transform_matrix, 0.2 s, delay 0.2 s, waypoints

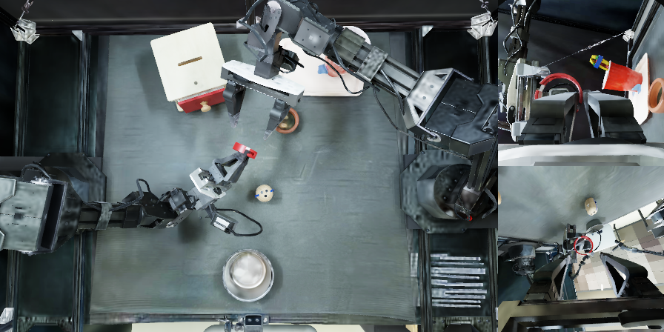R 124 0 215, -74 20 -65, -44 -86 24, 61. L 79 9 161, 55 -82 17, -5 -23 -97, 3. Camera 3 -6 849, 8 1 -100, 0 -100 -1
right matrix: 0.513 -0.442 -0.736 0.124 -0.462 -0.865 0.198 0.000 -0.724 0.239 -0.648 0.215; gripper: 0.061
left matrix: -0.832 -0.050 0.552 0.079 -0.528 -0.231 -0.817 0.009 0.169 -0.972 0.166 0.161; gripper: 0.003

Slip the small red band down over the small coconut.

right matrix: 0.517 -0.442 -0.733 0.108 -0.464 -0.864 0.194 0.005 -0.719 0.240 -0.652 0.200; gripper: 0.063
left matrix: -0.832 -0.052 0.552 0.079 -0.527 -0.236 -0.817 0.010 0.173 -0.970 0.168 0.162; gripper: 0.000
